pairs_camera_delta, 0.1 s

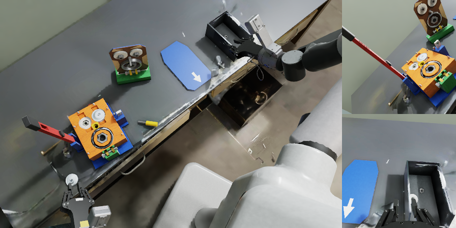R 230 -255 981, -52 -43 74, 76 -63 16, 24. L -283 215 788, -36 -72 59, 81 8 59, 18. Camera 965, 0 -32 -95

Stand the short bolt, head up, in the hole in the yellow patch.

R: position x=+7 y=+61 z=+23 rotation rx=+1.3 ry=-2.9 rz=+0.4 grip=+1 | L: position x=-33 y=+1 z=-44 rotation rx=+0.2 ry=+13.3 rz=-7.1 grip=-1
